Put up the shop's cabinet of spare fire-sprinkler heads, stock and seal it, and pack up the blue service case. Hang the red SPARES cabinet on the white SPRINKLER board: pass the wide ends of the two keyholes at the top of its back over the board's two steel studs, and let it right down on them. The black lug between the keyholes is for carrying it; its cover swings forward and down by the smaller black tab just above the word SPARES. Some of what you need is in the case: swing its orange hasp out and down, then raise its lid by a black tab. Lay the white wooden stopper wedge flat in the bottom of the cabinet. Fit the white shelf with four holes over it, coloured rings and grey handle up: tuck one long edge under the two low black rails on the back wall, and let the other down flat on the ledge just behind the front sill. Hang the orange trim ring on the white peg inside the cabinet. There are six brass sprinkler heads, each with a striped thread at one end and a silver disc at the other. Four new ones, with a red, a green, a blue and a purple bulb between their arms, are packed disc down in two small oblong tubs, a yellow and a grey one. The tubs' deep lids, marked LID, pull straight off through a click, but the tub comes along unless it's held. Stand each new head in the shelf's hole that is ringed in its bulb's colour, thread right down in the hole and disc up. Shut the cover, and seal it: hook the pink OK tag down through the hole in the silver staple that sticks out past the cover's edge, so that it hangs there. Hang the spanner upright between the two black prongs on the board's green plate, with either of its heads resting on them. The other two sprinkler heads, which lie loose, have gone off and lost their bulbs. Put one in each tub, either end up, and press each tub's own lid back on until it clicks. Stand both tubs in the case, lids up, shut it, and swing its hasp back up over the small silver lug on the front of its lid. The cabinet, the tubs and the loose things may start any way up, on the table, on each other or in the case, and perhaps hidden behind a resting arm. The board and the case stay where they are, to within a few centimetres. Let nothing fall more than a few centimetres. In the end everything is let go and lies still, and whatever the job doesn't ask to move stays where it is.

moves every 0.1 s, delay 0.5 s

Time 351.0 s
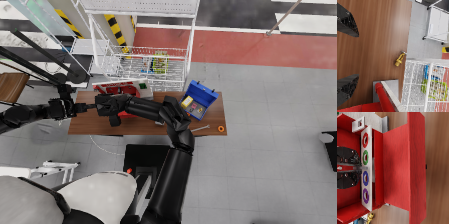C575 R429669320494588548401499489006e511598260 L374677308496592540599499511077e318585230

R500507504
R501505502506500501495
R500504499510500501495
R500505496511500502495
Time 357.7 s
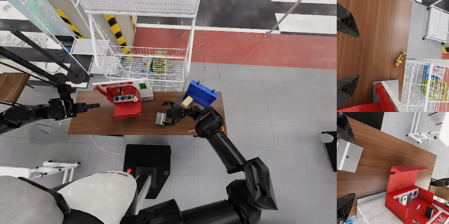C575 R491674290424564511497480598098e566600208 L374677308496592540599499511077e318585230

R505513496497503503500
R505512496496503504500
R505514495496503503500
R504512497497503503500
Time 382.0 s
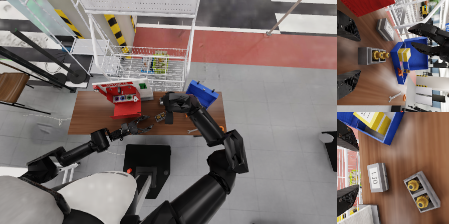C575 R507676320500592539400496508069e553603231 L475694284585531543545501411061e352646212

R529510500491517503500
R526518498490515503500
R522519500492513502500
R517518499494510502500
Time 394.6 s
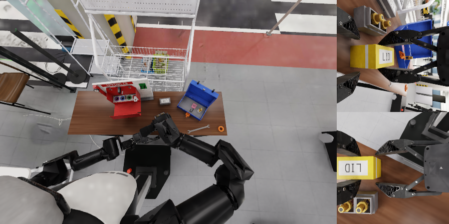C575 R497692271500600500455500589045e559606219 L493700270585531543545500411068e363651208

L499502499500500500460
L499502499500500500460
L499502499
L500502499
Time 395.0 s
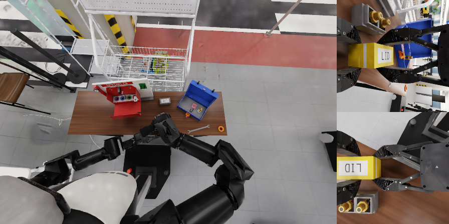C575 R497692272500600500455500589045e559606219 L494700270585531543545500411045e364651208

hold
hold
hold
hold
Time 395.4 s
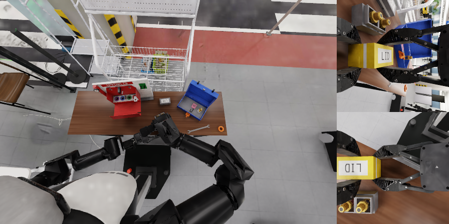C575 R497692272500600500455500589045e559606219 L494700270585530543545500411045e364651208

hold
R500497500
R500493500
R499485501
R498478502 L498501501
R499473503
R500470504
R499481504
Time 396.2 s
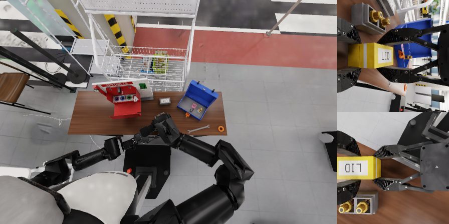C575 R497691271500600499455501589045e560606219 L494700270585530543545500411045e364651208

R499494504
hold
hold
hold
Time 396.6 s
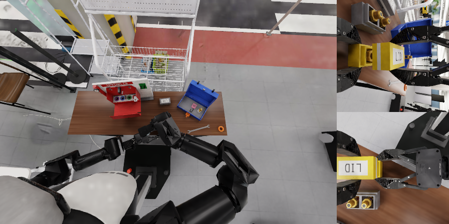C575 R497682271500600498455502589045e560603219 L494700270585530543545500411045e364651208

hold
R492494513501494501490 L500501500499500500518
R484489524501488501490 L500501500499500500518
R485489524501490501490 L500500500500500500515
R484491525501489500490 L494491495500501499507
R482491528500486500490 L485486491
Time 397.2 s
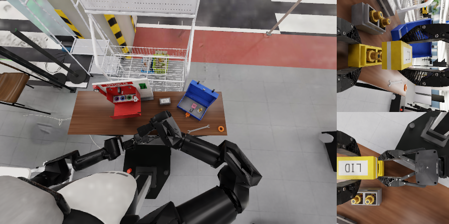C575 R497680271500600499455501589045e560602220 L494700270585530543545500411045e364651208

R484493523500490500490e488493522 L487487491
R486499524501490500490e487493522 L489485491
R482504528501486500490 L485483489
R486504523500490500490 L487486492
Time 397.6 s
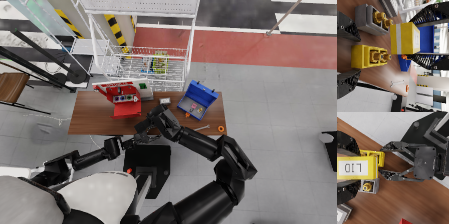C575 R491677280499600500441500581045e557602226 L491701269585532543545500411060e362650208

R487510521500491500490 L497490496
R485517523500489500490 L502494499
R485518522500489500490 L502496500
R486519522500490500490e478498519 L502496500
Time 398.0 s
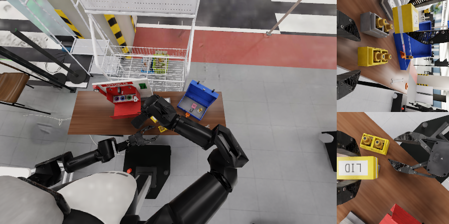C575 R484676290499600500427499568045e551602235 L484697266585532543545500411061e355648206

R486522523500490500490e475499520 L502496500
R486522522500489500490 L503496500
R489526518501491500490 L502497500
R491530516501493500490 L502497500
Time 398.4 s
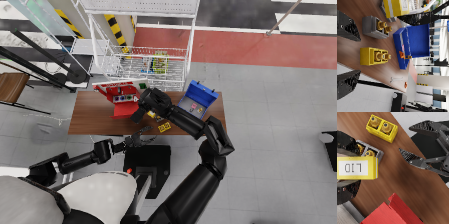C575 R478680298499600500418499558045e543603242 L482696265585532542545500411061e351647205

R495521508499496499490 L502498500
R499516501
R500517500
R500513498
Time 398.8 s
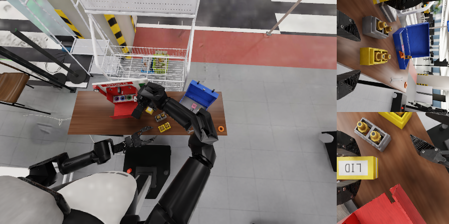C575 R472691308498600500410498543045e532604250 L482695265585531542545500411061e351647205

R499505498
R499501499500500501514
R498500499500500501514
R499500499500500500512
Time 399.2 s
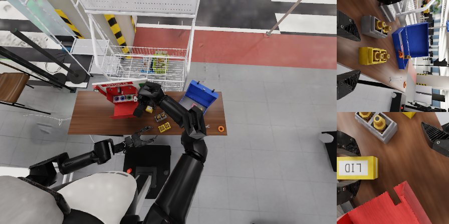C575 R471698310499600500408499540045e526606252 L483695264585531542545500411061e352647205

R499501499500500500506
hold
hold
hold
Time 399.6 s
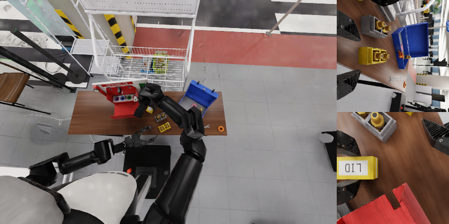C575 R471700310498600500408499540052e526607252 L483695264585531542545500411061e352647205

hold
R500489500
R500480500
R501478503
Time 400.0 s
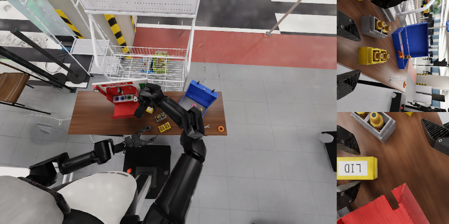C575 R470700310498600500408499540057e526607252 L483695264585531542545500411061e352647205

R501487503
R501489501
R501488500
R501488502
R501490502
R501491501
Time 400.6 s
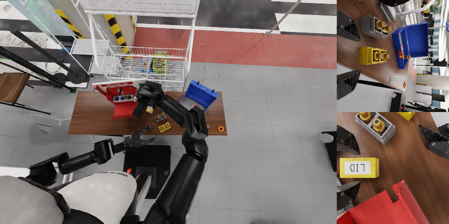C575 R470693310498600500408498539057e528605252 L483695264585531542545500411061e352647205

R501492501
R501492501
R501492501
R501495501
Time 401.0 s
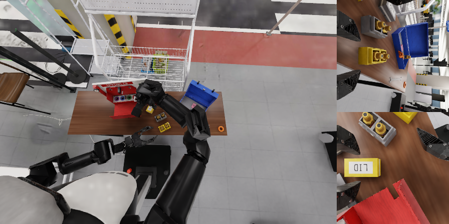C575 R470690310498600500408499539057e529604252 L483695265585531542545500411061e352647205

R501498501
R502499501
R502499501
hold
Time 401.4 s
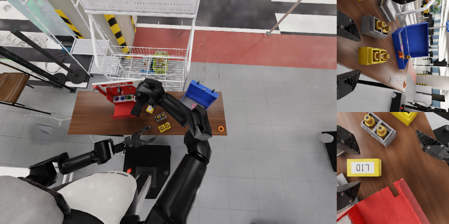C575 R470687310498600500408499539057e530603252 L483695265585531542545500411061e352647205

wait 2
R512495492500502500475
R523490484500505499475
R524490483500505499481
R521491481500504500492
R523490481500505500500
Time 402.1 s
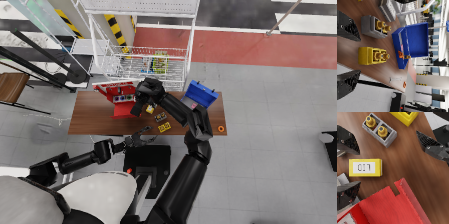C575 R470686310498600500408498540057e532602251 L483695265585531542545500411061e352647205

R522491482500504500500
R512495489
R510496491500502500500
R510496491
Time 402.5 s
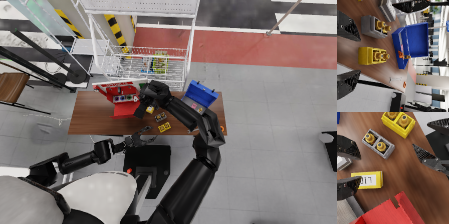C575 R479682305499600500411499545034e539601247 L483695265585531542545500411061e352647205

R511496491500502500500
R508497492500502500500
R506497494
R505498495500501500500
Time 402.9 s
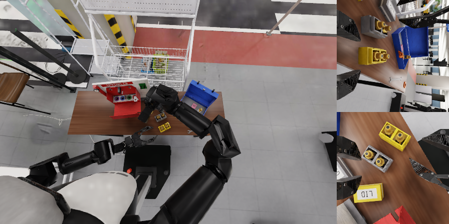C575 R487679299500600500414500550033e548598240 L483695265585531542545500411061e352647205

R505498495
R505499495500502500500
R505499495
R504499495
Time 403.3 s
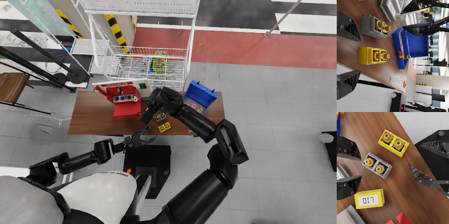C575 R491677296500600501415500552033e551597237 L483695265585531542545500411061e352647205

R501499498e502495499
R500500499e501495501
hold
hold
